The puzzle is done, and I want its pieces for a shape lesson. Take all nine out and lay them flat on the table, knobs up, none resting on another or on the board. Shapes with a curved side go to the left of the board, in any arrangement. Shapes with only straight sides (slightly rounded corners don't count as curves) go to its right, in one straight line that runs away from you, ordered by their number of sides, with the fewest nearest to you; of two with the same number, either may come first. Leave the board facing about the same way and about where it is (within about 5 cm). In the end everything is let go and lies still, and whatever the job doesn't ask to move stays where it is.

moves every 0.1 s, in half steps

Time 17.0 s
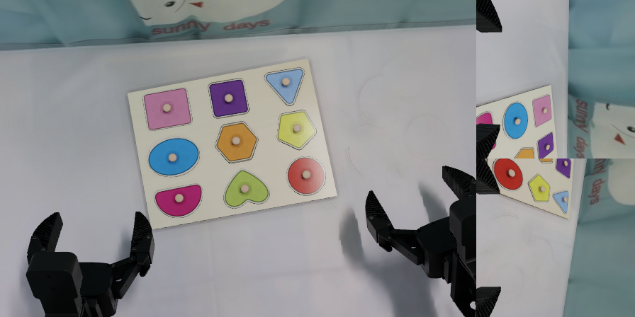C580 R552722285475562574595500532105e595629176 L446717272501558582600497501105e445631150

R478504520498490498492
R457506542494480495492
R445500558496476496484
R443498558498476498484e522538571
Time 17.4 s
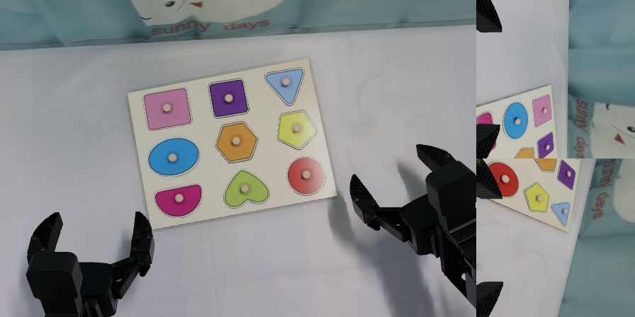C580 R545723293467565568590499545094e597634184 L446717272501558582600497501105e445631150

R444502554496476498484e518536574
R446504554496476496484
R445504556496476496484
R446504554496476496484
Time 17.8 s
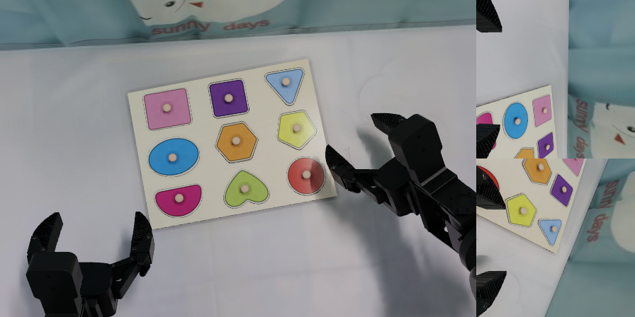C580 R534725303458569559580499559074e599641200 L446717272501558582600497501105e445631150

R448504555496476496484
R446504554496476496484
R447504557497476494484
R446504554496476496484
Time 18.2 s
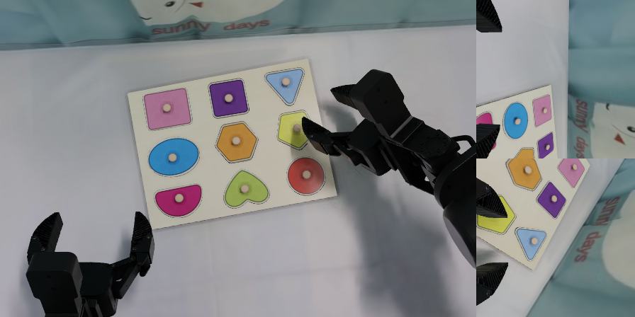C580 R523727313451573548569499573054e596646217 L446717272501558582600497501105e445631150

R450502553496478496484
R459502546496482496487
R464500538498484496492
R473502525498488498500
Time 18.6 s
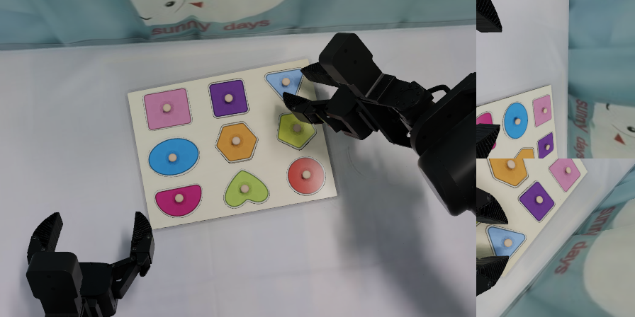C580 R515727321447575539559499581039e593648231 L446717272501558582600497501105e445631150

R478504520498492498500
R482508516498492498500
R483506512498492500500
R487506513
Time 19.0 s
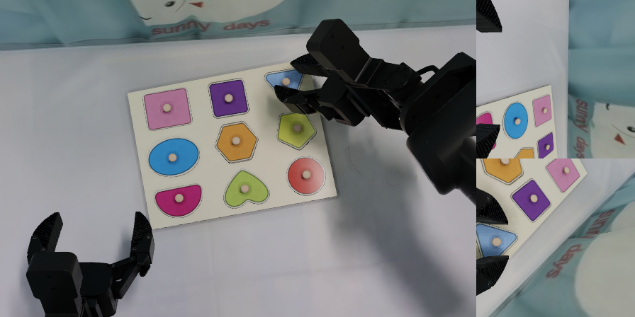C580 R512729324446576536555500584039e590648237 L446717272501558582600497501105e445631150

R487504511500496500500
R489502505
R493504505
R491508505
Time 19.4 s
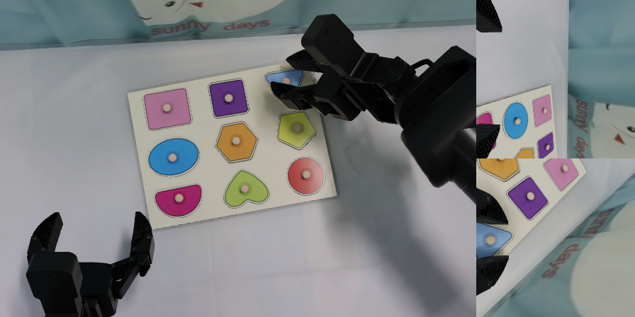C580 R511730325446576535554500584039e589648239 L446717272501558582600497501105e445631150

R491510505
R494506503
R496502500
R496500498
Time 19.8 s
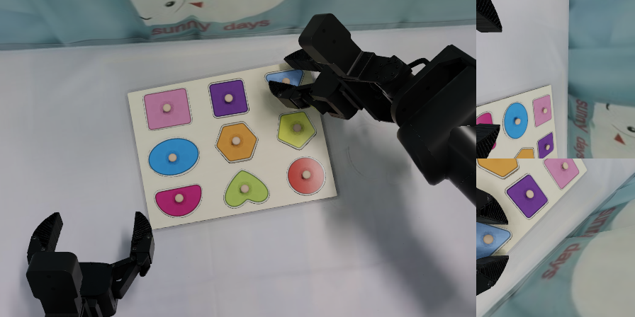C580 R510731326446576535554500584039e588648240 L446717272501558582600497501105e445631150

R496498498
R496498500
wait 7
R502512498500500498492
R504524496500500498492
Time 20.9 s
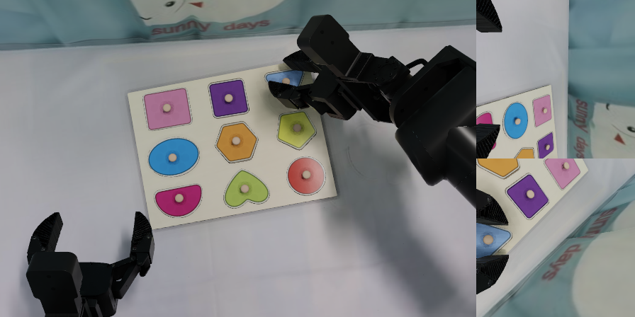C580 R510732326446577535553499585035e587648240 L446717272501558582600497501105e445631150

R502520498500500500484
R502510500500500500484
R500500502500500500484
R498498500500500500486
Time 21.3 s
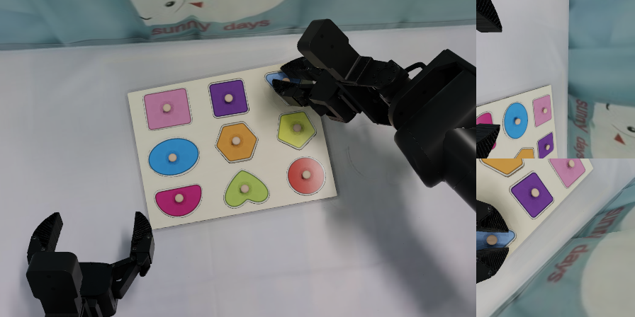C580 R510734326446577535554500584019e587648240 L446717272501558582600497501105e445631150

R498500500500500502488
R498500500500500502490
R500490500500500500492
R500482500500500500495
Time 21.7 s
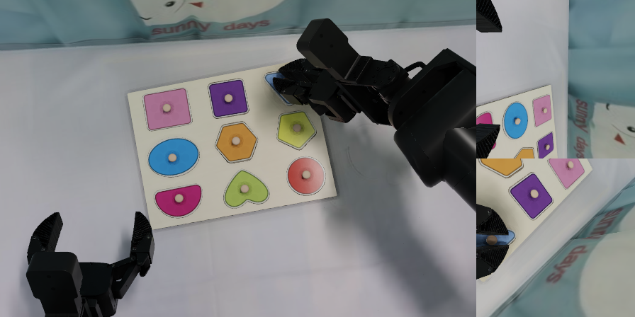C580 R510733325446577534553500585012e587648240 L446717272501558582600497501105e445631150

R512464503502500500495
R528454505
R521468506
R508490503
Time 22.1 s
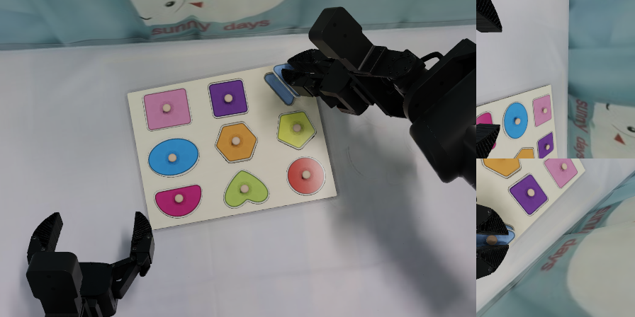C580 R513727327446577535553499585012e591647239 L446717272501558582600497501105e445631150

hold
hold
hold
hold
hold
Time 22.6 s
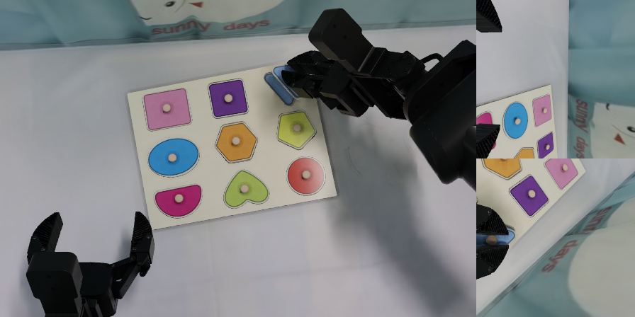C580 R513727326446577535553499585012e592647238 L446717272501558582600497501105e445631150

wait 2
R517498476 L529504507498512502492
R532498451 L559510513496522504492
R539504442 L568506518496524504484e455514523
R537502442 L568506518496526504484e451516529
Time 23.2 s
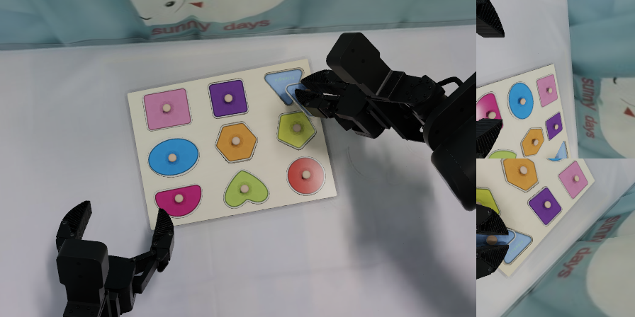C580 R519726317446576535553499585012e598645231 L456719274510561579599499487093e440633153

R539502440498502500490 L572508520496528504484
R537502440 L570508518496526504484
R537502440 L568506518496526504484
R539502440 L570506518494526503484
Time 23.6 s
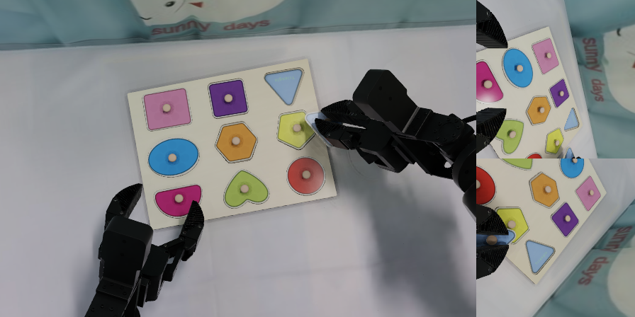C580 R525726307446577535554500584012e604642222 L468721277522564574596501471075e436637159

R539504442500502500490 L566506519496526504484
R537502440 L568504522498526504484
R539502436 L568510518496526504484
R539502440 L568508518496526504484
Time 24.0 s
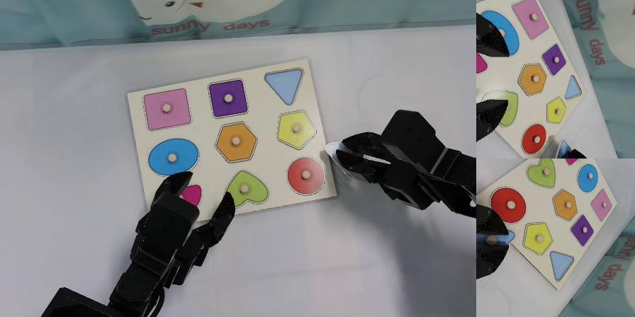C580 R533726295446576536555499584012e612636212 L483723280533568566588501453054e434642167

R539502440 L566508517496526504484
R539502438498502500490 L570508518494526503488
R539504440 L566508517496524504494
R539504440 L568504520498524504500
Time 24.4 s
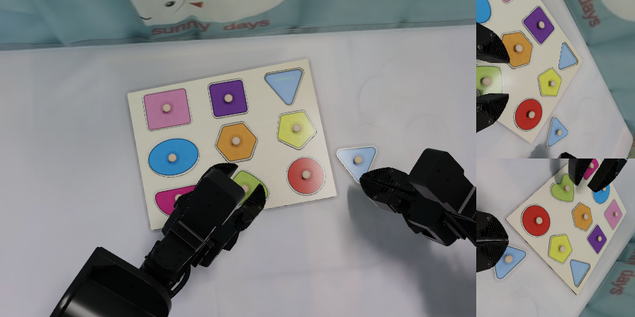C580 R542726282446576536555500583000e618628203 L498726283544572554577501436039e434648180

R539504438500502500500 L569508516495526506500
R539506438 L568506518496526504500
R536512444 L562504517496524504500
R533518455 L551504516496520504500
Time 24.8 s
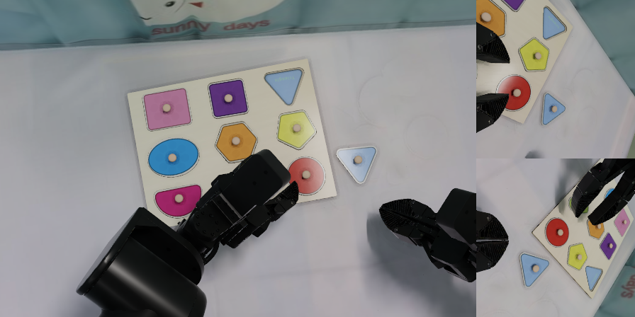C580 R548727271446576537556500583000e621621197 L511727286550575543565500424039e437651192

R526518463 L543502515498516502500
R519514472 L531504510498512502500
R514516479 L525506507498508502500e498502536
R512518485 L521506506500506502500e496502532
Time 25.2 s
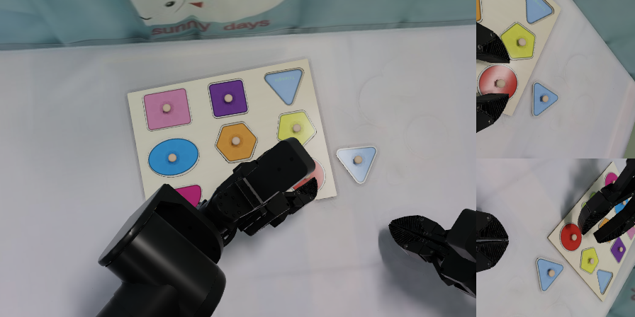C580 R552730266446576536556500583000e622619195 L518728287553576538559500419039e438652200

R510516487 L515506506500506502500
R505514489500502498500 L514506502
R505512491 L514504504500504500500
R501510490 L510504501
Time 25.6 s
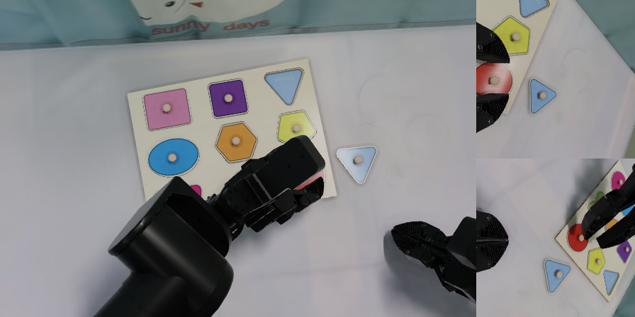C580 R553733265447577537557499582000e621620194 L520729288553577536556500417039e439653203

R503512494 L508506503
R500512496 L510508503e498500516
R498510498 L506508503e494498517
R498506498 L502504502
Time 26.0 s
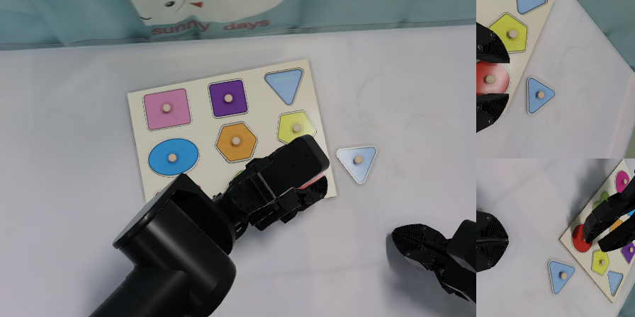C580 R554734264448577537557499582000e620620194 L521731288553576536556500417039e438653205

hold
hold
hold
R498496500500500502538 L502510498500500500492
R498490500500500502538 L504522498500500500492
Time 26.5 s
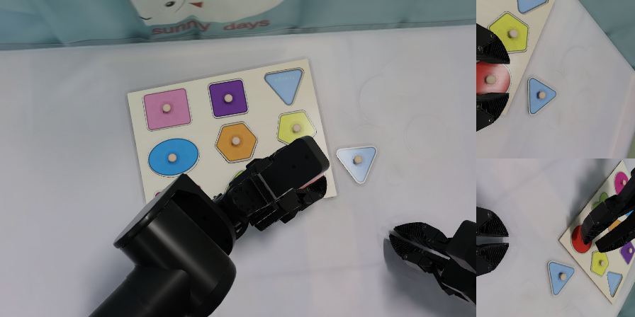C580 R553734264447576537557500582016e621620194 L522732288553577536556500417035e438653205

R500486500500500500531 L504520496498500500484
R502482500498500498513 L502510498500500500484
R502480500 L502502502500500500484
R502480502 L500500500500500500486e491498511
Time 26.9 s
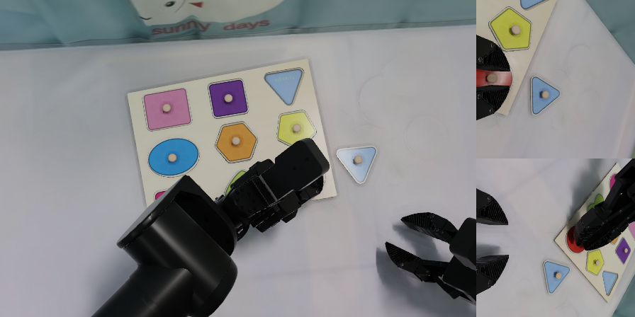C580 R553730264447577536557500582037e622618194 L522734288553577536556500417015e439653206

R502482500 L500498500500502500488e489498513
R504484498 L498500500500502500490
R502488498 L500492500500500500491
R502492500 L500482500500500500495
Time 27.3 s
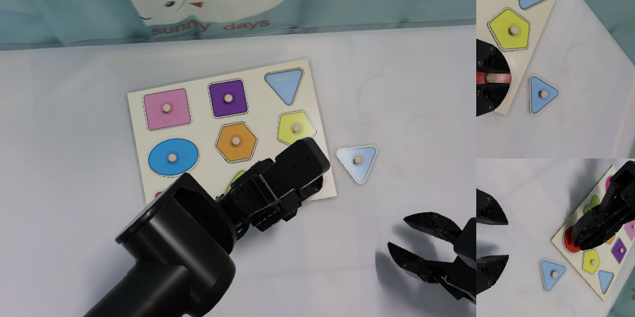C580 R553727264447577536557500582037e623616194 L522733288554577536556500417012e438652207

R502496500 L494478499500500500495
R504498500 L490482497500500500495
L488486497
L492488497
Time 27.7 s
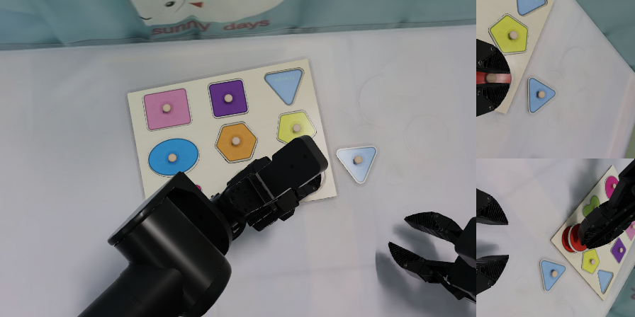C580 R553727264447577536557500582037e623616194 L521730288554577536555500417012e436652206

R502498500 L492490497e483496504
L492490497e483496506
L492488499
L496488500
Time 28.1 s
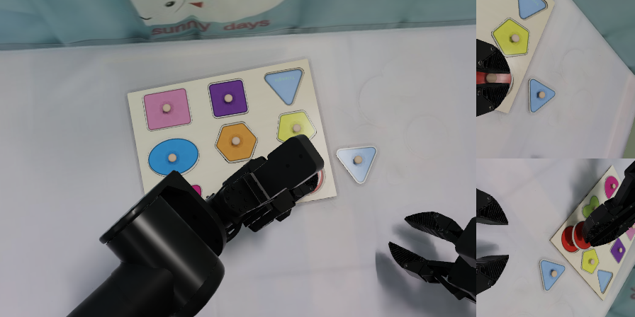C580 R553727264447577536557500582037e624615194 L519727287554577536556500417012e433651207

L496494500
hold
hold
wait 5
R495500509 L471502491500496500490
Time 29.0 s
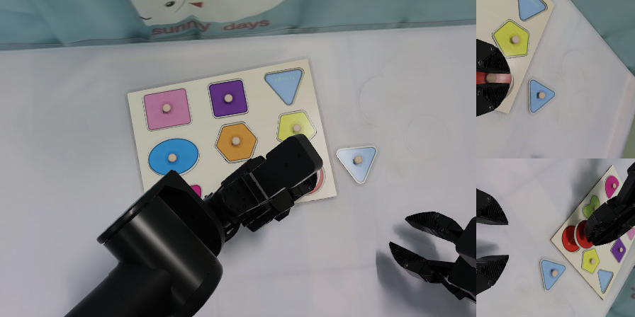C580 R554727264448577536557500582037e624616194 L518726287554576536556500417012e432651205

R490500517500502500500 L444502482500490500490
R485496523 L430502478500488502490
R486498521 L436498479500490500490
R485498523502502502500 L434498481500488500490
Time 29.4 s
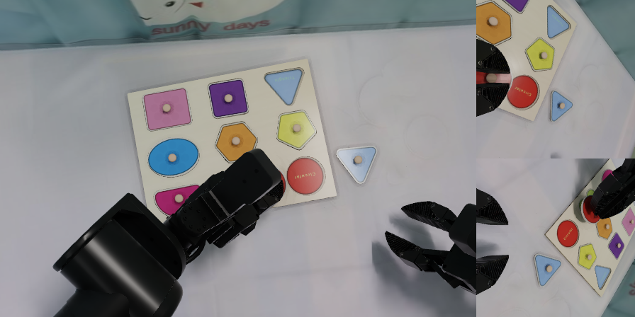C580 R552727268448577537558499582037e623618195 L504727283550577540562500422012e424648197

R485500523 L432500480500488500490
R486500521500504500500 L434500479500490498490
R485500523 L430500480500488500490
R483498522 L430502480500488502490
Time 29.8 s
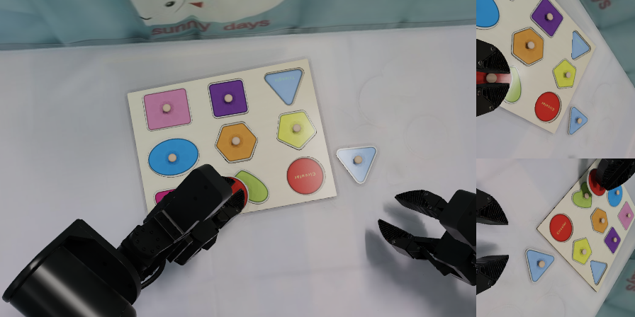C580 R550727273449577538559499581037e621621196 L490727279547577544568500427012e417643189

R485498525500502502500 L434500479500490500490
R485500525 L432500478500488500490
R483498524 L430500480500488500490
R483500524500502500500 L432500478500490500490
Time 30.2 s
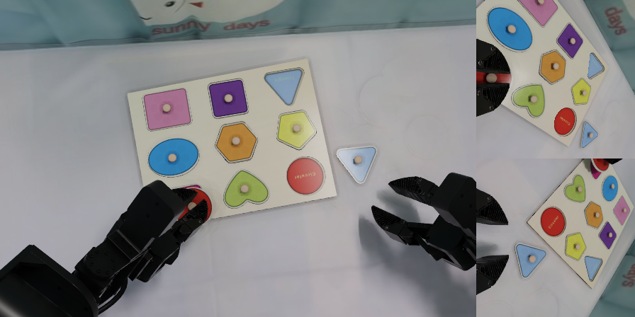C580 R547727277449577539560500580037e619624198 L476727275544577547574499433012e411637181

R483500526500504502500 L428502480502488502490
R481498528 L432502478500488502490
R485500526502502500500 L432502476500490500490
R483500528 L430500480500490500490
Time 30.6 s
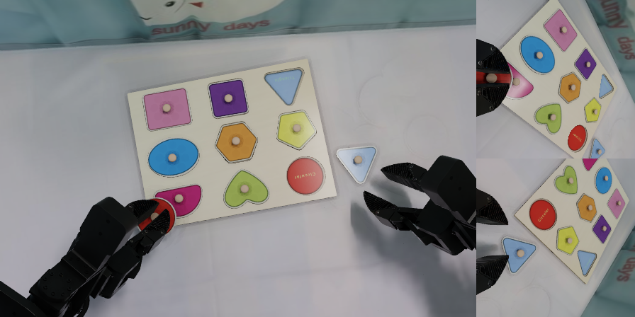C580 R545727283450577540562499579037e617628201 L463726271540576551579499439012e406630175

R483502528500504500500 L426504478500488502490
R483504530 L430506478500488502490e493474469
R481504528 L434512477500490500490e497478473
R485504526500502502500 L442512481500490500490
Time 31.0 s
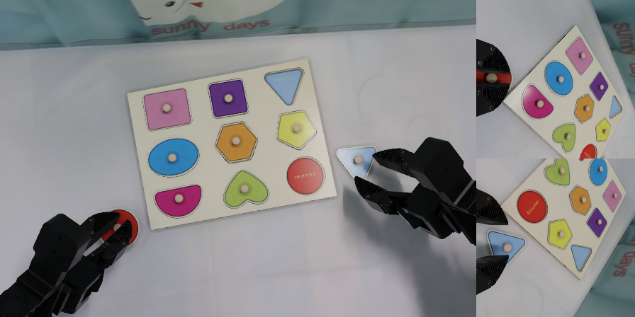C580 R542727288451577541563499577038e615631203 L451727267536576554583500444012e404625170

R488502519 L459510485498494502490
R490506513 L471512491500494502490
R489506513500502500500 L475514493
R490506513 L477518491500496500490
